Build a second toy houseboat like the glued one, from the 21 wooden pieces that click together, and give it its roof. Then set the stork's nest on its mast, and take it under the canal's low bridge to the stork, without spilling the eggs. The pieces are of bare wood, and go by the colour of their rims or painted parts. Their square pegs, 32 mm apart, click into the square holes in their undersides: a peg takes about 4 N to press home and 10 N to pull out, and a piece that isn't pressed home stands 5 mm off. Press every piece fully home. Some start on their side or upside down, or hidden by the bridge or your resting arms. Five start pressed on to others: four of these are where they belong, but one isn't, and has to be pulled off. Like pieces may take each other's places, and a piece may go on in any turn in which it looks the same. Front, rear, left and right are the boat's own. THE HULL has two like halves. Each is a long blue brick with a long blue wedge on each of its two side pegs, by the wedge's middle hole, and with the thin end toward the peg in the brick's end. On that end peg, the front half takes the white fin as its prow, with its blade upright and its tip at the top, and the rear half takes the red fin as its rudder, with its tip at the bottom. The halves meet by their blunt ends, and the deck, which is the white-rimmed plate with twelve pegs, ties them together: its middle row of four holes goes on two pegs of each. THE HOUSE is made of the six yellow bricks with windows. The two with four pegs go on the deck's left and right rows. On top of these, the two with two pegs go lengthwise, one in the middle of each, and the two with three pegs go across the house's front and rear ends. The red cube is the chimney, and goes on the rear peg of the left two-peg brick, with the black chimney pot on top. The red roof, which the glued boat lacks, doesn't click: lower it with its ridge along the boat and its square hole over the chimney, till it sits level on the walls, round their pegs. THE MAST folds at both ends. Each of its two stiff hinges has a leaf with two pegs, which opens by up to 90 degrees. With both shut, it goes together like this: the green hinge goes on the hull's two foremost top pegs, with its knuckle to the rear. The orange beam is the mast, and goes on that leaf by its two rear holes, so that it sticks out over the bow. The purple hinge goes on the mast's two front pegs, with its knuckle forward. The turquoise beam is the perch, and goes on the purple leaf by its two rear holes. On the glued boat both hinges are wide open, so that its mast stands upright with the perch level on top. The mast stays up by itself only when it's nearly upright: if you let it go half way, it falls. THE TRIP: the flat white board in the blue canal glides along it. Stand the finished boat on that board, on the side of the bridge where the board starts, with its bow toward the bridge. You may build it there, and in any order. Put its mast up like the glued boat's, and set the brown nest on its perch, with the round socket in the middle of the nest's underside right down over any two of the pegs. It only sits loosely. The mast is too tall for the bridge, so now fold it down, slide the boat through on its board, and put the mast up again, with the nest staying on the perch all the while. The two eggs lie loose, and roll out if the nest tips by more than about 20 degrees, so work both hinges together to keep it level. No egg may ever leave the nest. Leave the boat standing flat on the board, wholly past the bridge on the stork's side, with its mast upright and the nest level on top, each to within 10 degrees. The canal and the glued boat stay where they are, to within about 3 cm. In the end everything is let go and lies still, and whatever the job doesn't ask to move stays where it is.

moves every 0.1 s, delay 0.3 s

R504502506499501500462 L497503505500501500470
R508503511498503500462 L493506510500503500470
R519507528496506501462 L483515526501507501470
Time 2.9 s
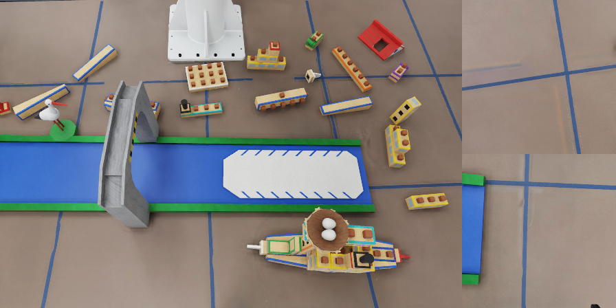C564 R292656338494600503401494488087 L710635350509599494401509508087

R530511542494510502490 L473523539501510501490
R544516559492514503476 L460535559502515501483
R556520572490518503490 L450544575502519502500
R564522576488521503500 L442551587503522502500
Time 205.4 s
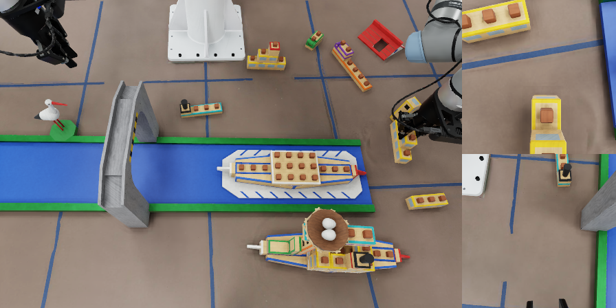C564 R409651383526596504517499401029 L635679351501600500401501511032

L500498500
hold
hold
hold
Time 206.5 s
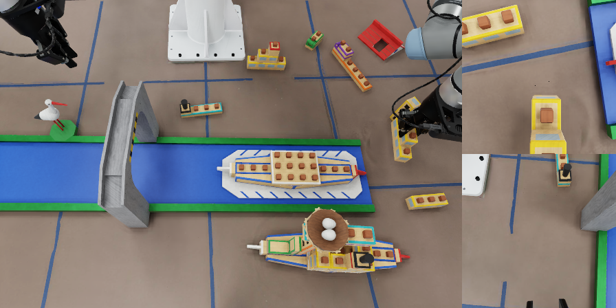C564 R409651383526596504517499401029 L631675350501600500402501518032

L378472479500563499490
L375476479500565500490
L374480480500565500490
L378480481500563500490
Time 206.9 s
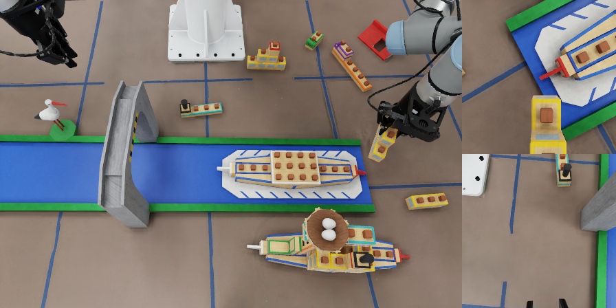C564 R409651383526596504517499401029 L612669346501600500414501550032

L382480481500561500490
L394489483500554499490
L405497484500549499490
L431509489500535499490
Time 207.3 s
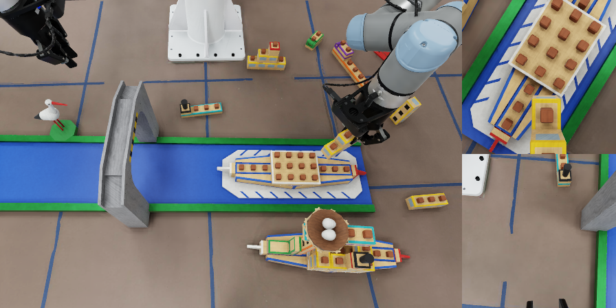C564 R409651383526596504517499401029 L582664341501600499452501588032

L454517493500524500490
L473517496500513500490
L486513498500507500490
L493508499500503500490
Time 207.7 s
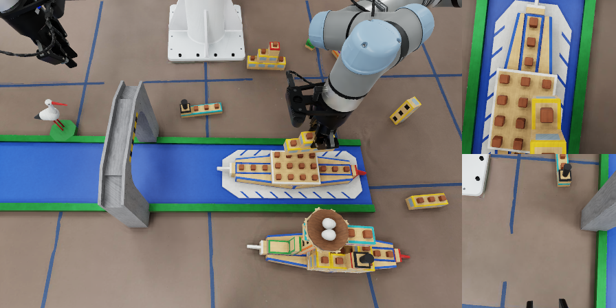C564 R409651383526596504517499401029 L558663336501600499493501600032

L496505500
L498503500
L498502500
hold
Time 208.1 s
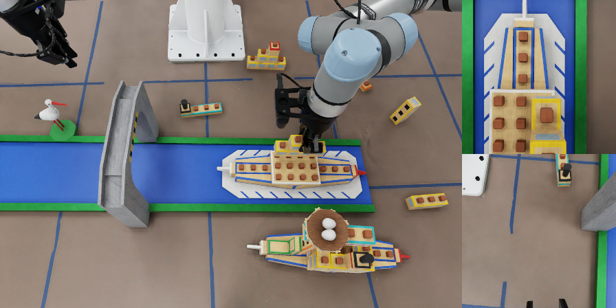C564 R409651383526596504517499401029 L555666336501600499498501600032

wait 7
L500503500
L499506500
L499508500
L499510499
L500510499
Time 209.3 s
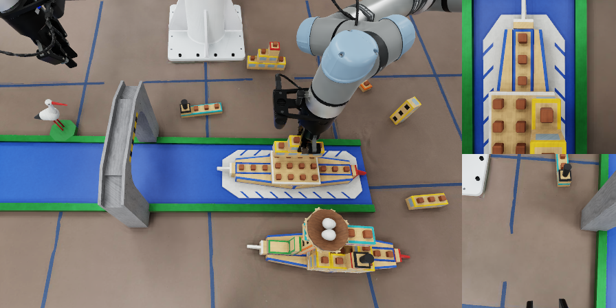C564 R409651383526596504517499401029 L554666336501600499499501600032

L500509500
L500507500
L501506500
L501504500
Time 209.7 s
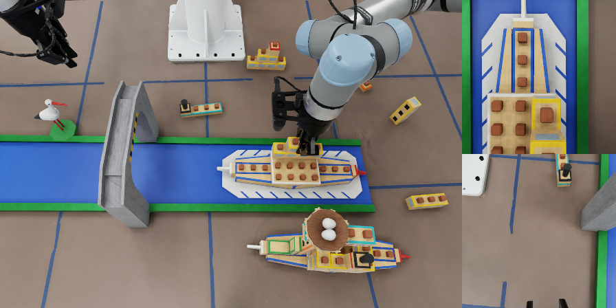C564 R409651383526596504517499401029 L554668335501600499499501600032

L501503501
L501502500
hold
hold
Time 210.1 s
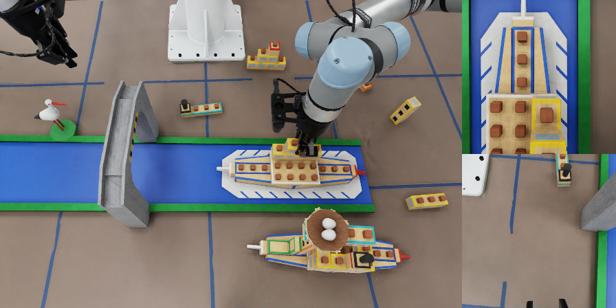C564 R409651383526596504517499401029 L554670335501600499499501600032

L501503501
L500505501
L501507501
L502509501
L502509502
L503509502
L504509502
L504507502
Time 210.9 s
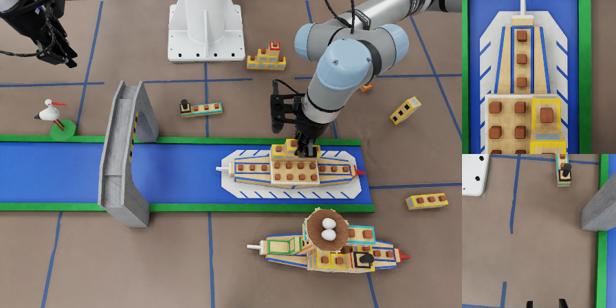C564 R409651383526596504517499401029 L553671335501600499499501600032

L503505501
L504505501
L504505501
L504505501
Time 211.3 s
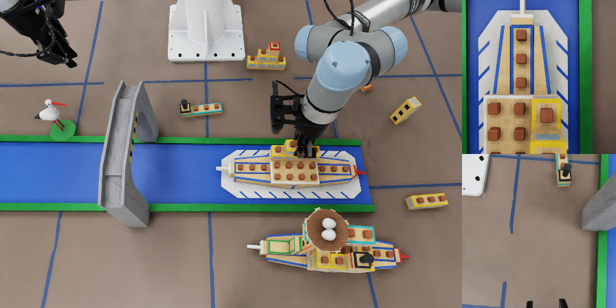C564 R409651383526596504517499401029 L553672336500600498499502600032

L504505501
L504505501
L504505501
L504505501
L504505501
L504505501
L504505501
L504505501
L504505501
L504505501500500499526
L504505501500500499526
L504505501500500499526
L504505501500500499526
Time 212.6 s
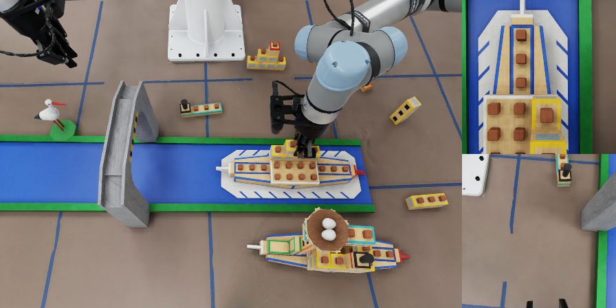C564 R409651383526596504517499401029 L553672336500600498499502600032

L503503501500500499520
L501501501500500500506
L501494501
L501487501
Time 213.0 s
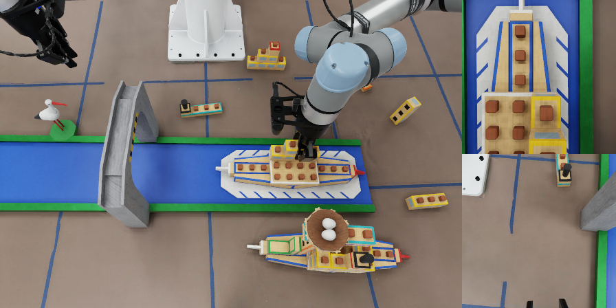C564 R409651383526596504517499401029 L554673336501600498499502600055

L501472504
L501458507
L500460522
L498467536
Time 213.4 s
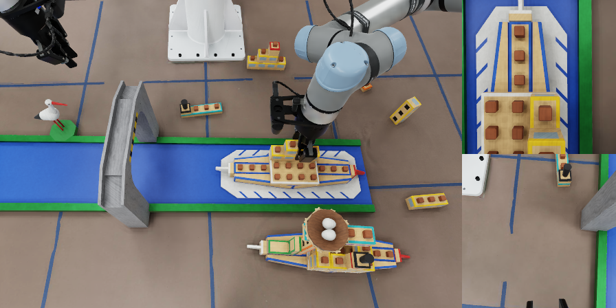C564 R409651383526596504517499401029 L554672336501600498499502600058

L497478553
L497488566
L496494586
L495497601
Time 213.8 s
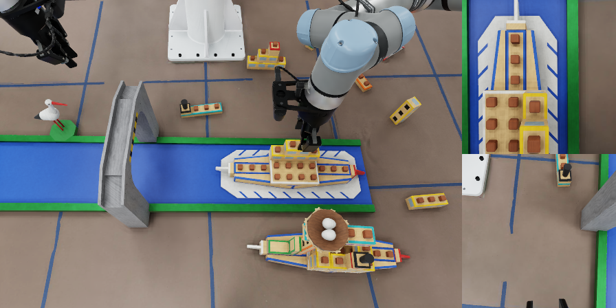C564 R409651383526596504517499401029 L554664340501600498499502600058

L494498615
L493498624501500500500
L493498629
L493497632
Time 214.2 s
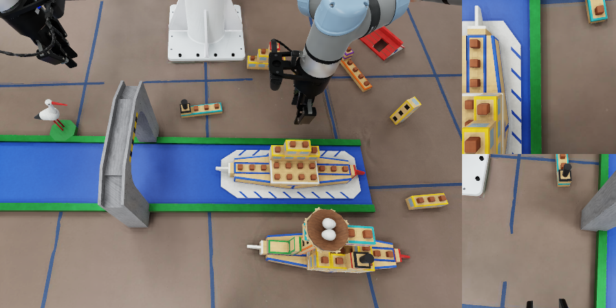C564 R409651383526596504517499401029 L552662362501600498499502600058

L494500629
L494503627
L495515610
L496525595
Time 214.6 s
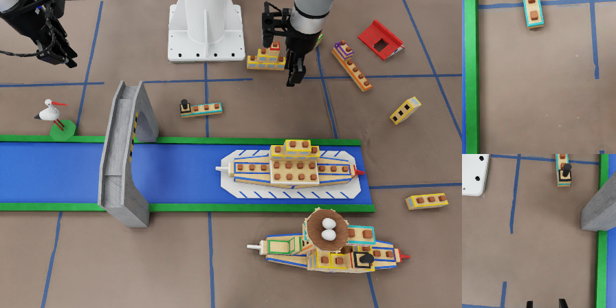C564 R409651383526596504517499401029 L549662390501600499500501600058

L497528570
L498528550
L499520531
L500513518
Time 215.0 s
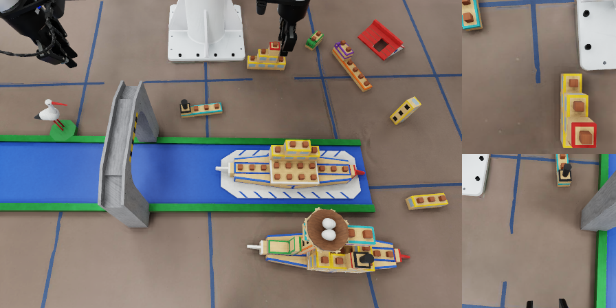C564 R409651383526596504517499401029 L547665417501600499500501600058

L501508509
L501504505
L501502502
hold
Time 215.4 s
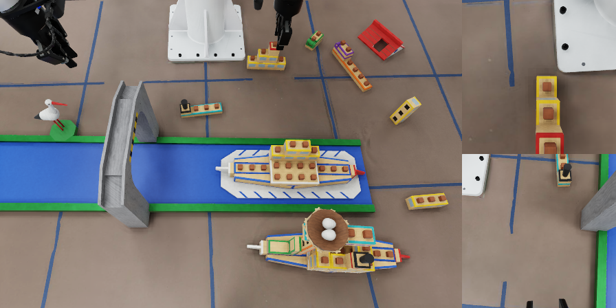C564 R409651383526596504517499401029 L547671426501600499500501600058

hold
L501499498
L501499498
L501499498
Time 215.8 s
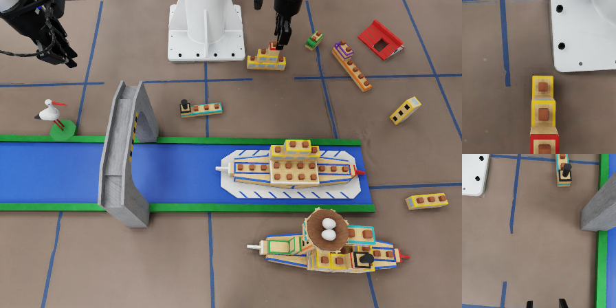C564 R409651383526596504517499401029 L547671427501600499499501600058

L501499498
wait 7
L495504501
L491509501
L484521501
L478531501501500501500
L480537500
L484541500
L490536501
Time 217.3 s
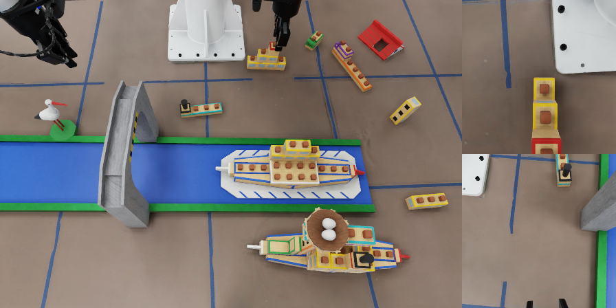C564 R409651383526596504517499401029 L545673427501600499499501600058

L494530501
L497520501
L498513501
L499507501
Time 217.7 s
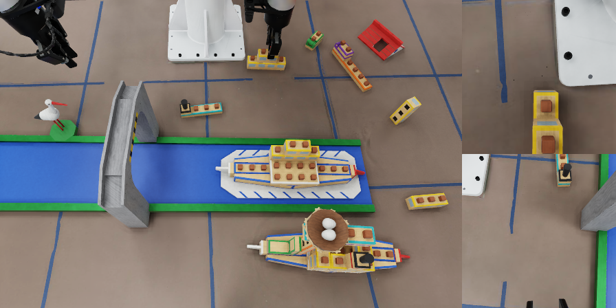C564 R409651383526596504517499401029 L542682427500600500499500600058

L499504501
L499502501
hold
hold
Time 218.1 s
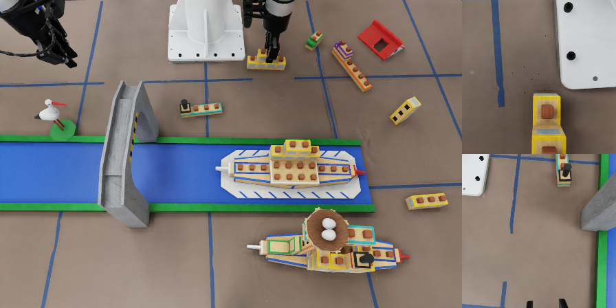C564 R409651383526596504517499401029 L541686427500600500499500600058

hold
L500501501500500500460
L500501500500500500460
L500501500500500500460
hold
L500500500500500500460
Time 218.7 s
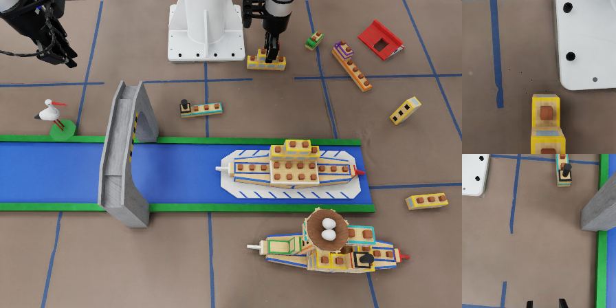C564 R409651383526596504517499401029 L541686427500600500499500600058

L500500500500500500468
L501499500500500500468
L501499500500500500468
L501494500
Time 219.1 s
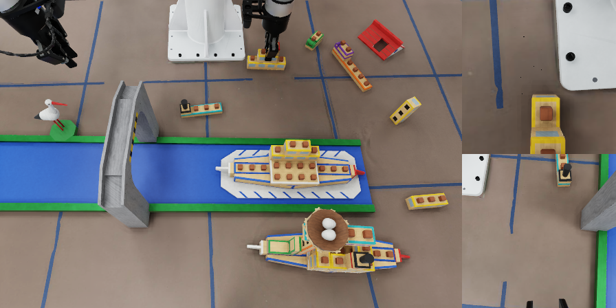C564 R409651383526596504517499401029 L541686427500600500499500600032

L501490500
L501479500
L501470500
L501469499
L501470499
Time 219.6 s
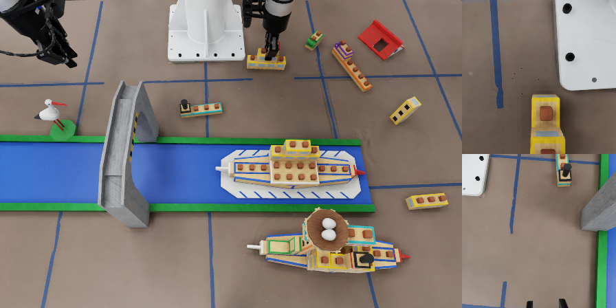C564 R409651383526596504517499401029 L541685427500600500499500600032

L500478499
L500485499
L500491499
L500495499
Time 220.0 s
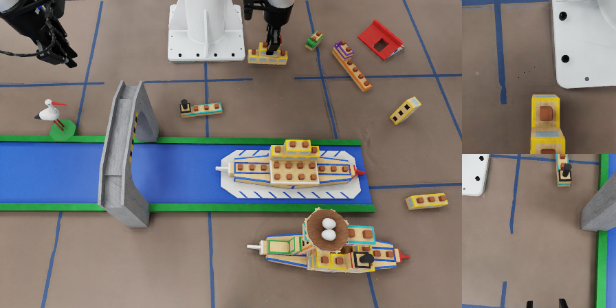C564 R409651383526596504517499401029 L541679427500600500499500600032

L501497499
L501498499
hold
hold
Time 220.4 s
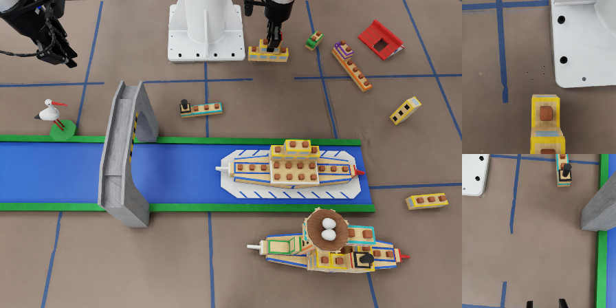C564 R409651383526596504517499401029 L541676427500600500499500600032

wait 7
L499495498
L500488497
L500470492
L500453488
L501432477
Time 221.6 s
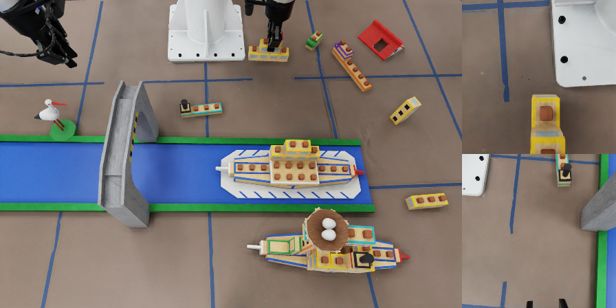C564 R409651383526596504517499401029 L541675427500600500499500600032

L503415466
L505414444
L508417425
L510438406
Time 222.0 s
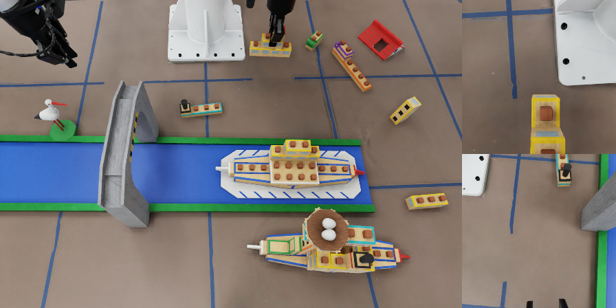C564 R409651383526596504517499401029 L541666424500600500499500600032

L512456392
L513473382
L514485376
L514491372499500499490
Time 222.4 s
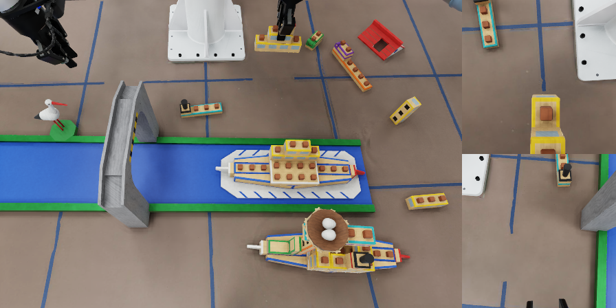C564 R409651383526596504517499401029 L543647408500600500500500600032

L514494370
L514496369
L514497369
L514501375
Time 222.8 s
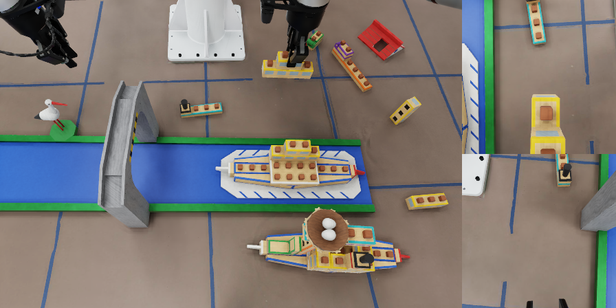C564 R409651383526596504517499401029 L546643379501600500500500600032

L513505381
L512522397
L510539411
L508553433
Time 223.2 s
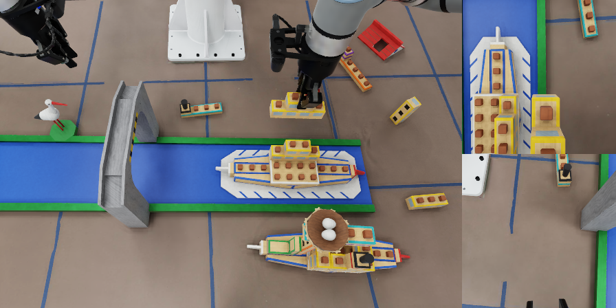C564 R409651383526596504517499401029 L550643348501600499500501600032

L506562451
L504556469
L502548482
L500533491
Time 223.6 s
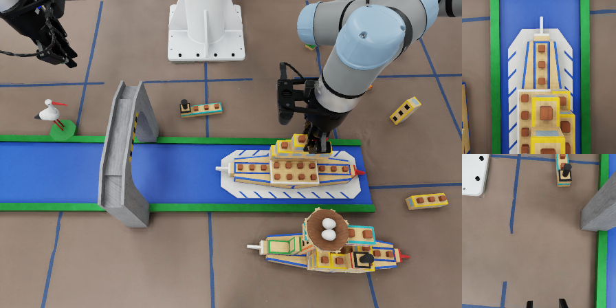C564 R409651383526596504517499401029 L553651326501600499500501600032

L499521496
L499512499
L499506500
L500503500
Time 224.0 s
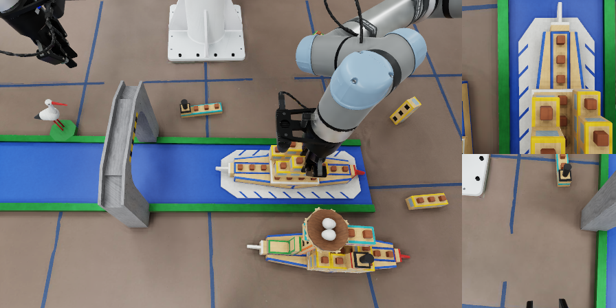C564 R409651383526596504517499401029 L554662320501600499500501600032

L500502500
hold
hold
L499504500
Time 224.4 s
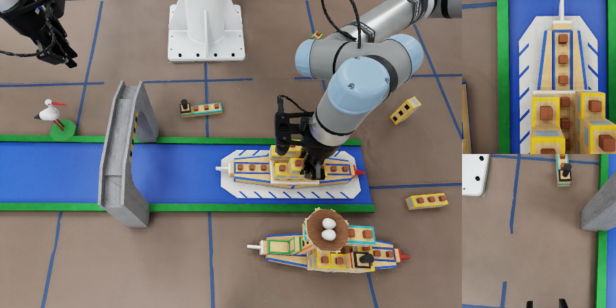C564 R409651383526596504517499401029 L554664320501600499500501600032

L498507500
L498510500
L498512500
L498511500
L498510500
L499507500
L499505500
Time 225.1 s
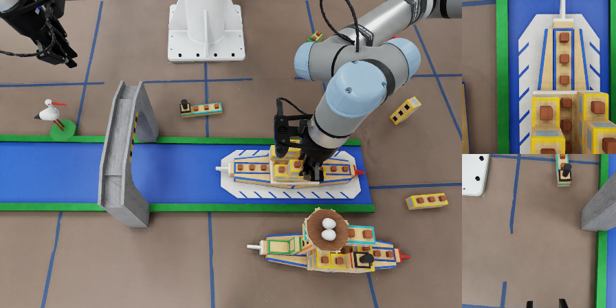C564 R409651383526596504517499401029 L554667320501600499500501600032

L500504500
L500502500
hold
hold
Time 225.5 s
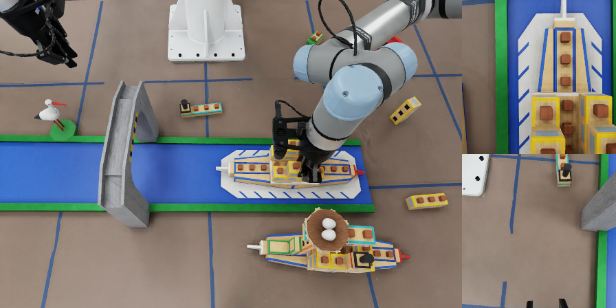C564 R409651383526596504517499401029 L553668320501600499500501600032

hold
L500503500
L500505500
L501507501
L501509501
L502509502
L502510502
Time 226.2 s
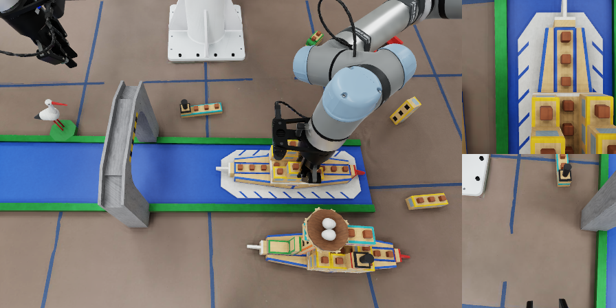C564 R409651383526596504517499401029 L553669320501600499500501600032

L503509502
L503508502
L502506503
L502506503
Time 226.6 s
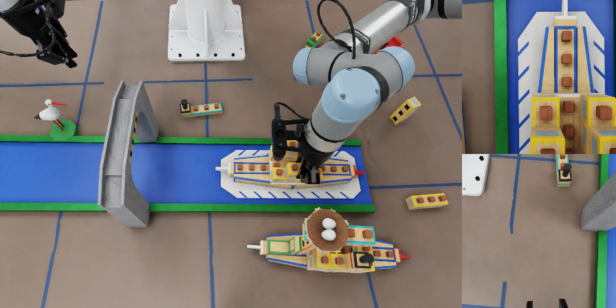C564 R409651383526596504517499401029 L553670319501600499500501600032

L503506503
L503505504
L502503503
L501500502
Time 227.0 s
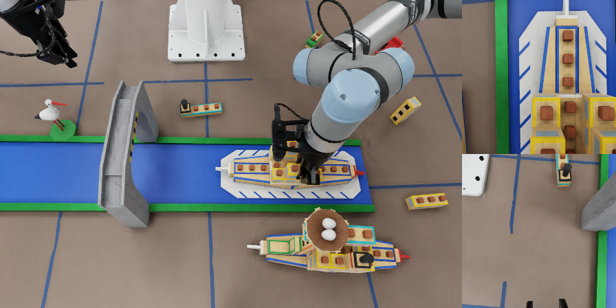C564 R409651383526596504517499401029 L553670319500600498500502600032

hold
hold
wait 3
L500500501501500500525
L500501501501500500525
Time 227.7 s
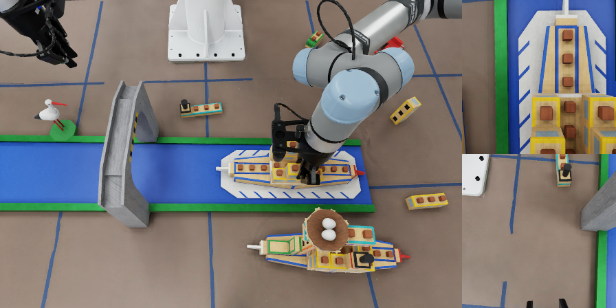C564 R409651383526596504517499401029 L553671319501600499500501600032

L500500501501500500525
L500500501501500500525
L500500500501500500520
L499500500501500500506
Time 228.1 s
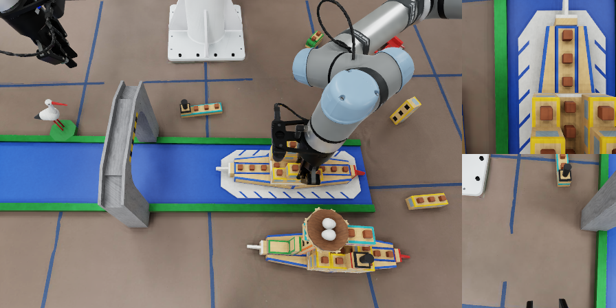C564 R409651383526596504517499401029 L554671319501600499500501600037

L499493500
L499487500
L502471499500499500500
L504456499500497500500
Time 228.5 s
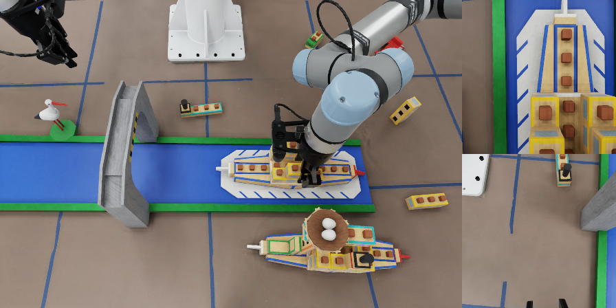C564 R409651383526596504517499401029 L554671320501600500500500600057

L517451498500491500500
L530451497500484500500
L546461497499476500500
L559473496499469500500
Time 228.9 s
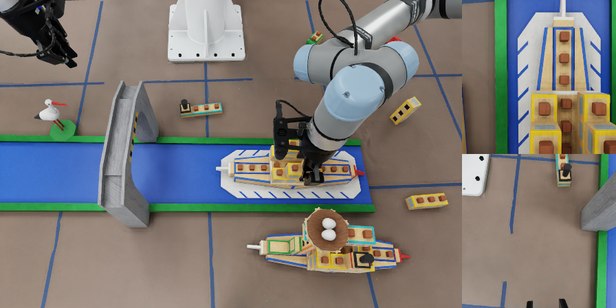C564 R409651383526596504517499401029 L554666320501600500499500600057

L578483495499460500500
L593490494499452500500
L607494494499445501500
L617496493499440501500
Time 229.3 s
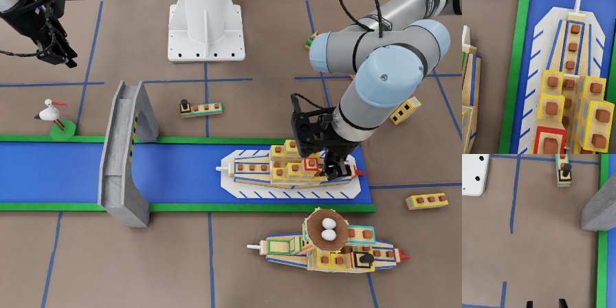C564 R409651383526596504517499401029 L566656319502600500478500597057

L623497493499436501500
L627497493499435501500
L628502493500434501500
L628506493500434500500
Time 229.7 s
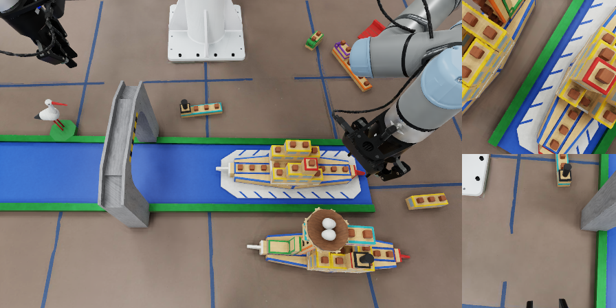C564 R409651383526596504517499401029 L588655318501600500442501581057

L620525494500438500500
L611542495500443500500
L588556496499455500500
L569564497499465500500
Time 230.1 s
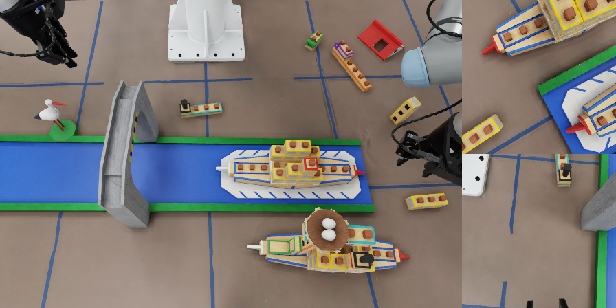C564 R409651383526596504517499401029 L618655316501600500408501539057

L547556499499476500500
L531546499500484500500
L518532501500491500500
L510519501500495500500
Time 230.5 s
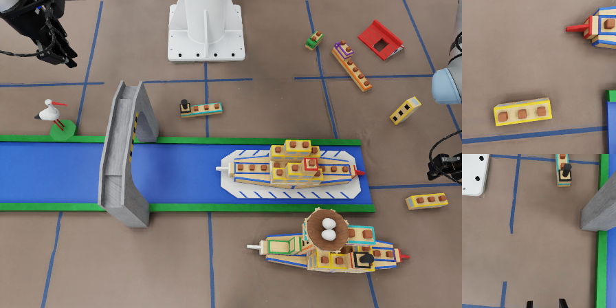C564 R409651383526596504517499401029 L641667315501600500400501500057

L505511501
L502505501
L501503500
hold
